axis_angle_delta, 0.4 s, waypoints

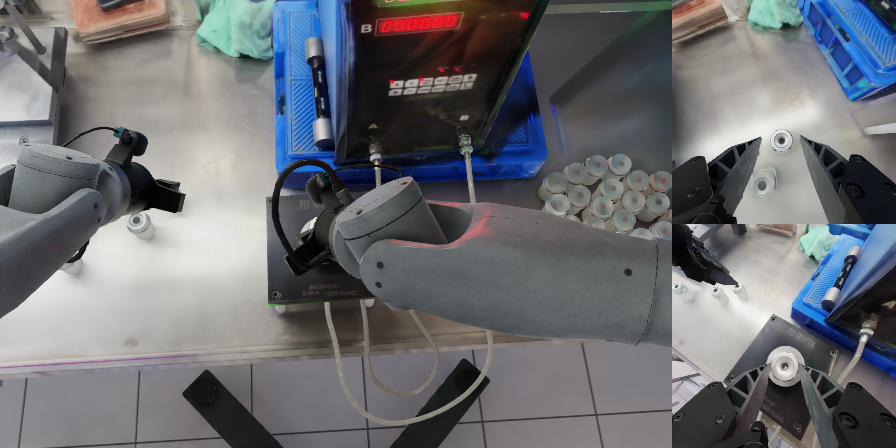R 441 12 156, 40 25 -88, 54 -84 0, 29. L 541 244 75, 44 -16 -88, -34 -94 0, 45. Camera 173 7 879, 35 -1 -94, -4 -100 0

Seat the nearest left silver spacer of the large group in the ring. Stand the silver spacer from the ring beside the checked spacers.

right position: 0.0 -0.1 -0.9; rotation: -0.03 0.13 -0.99 0.7; gripper: 1.6
left position: 0.1 0.0 2.0; rotation: -0.93 -0.33 -0.18 0.4; gripper: 4.6
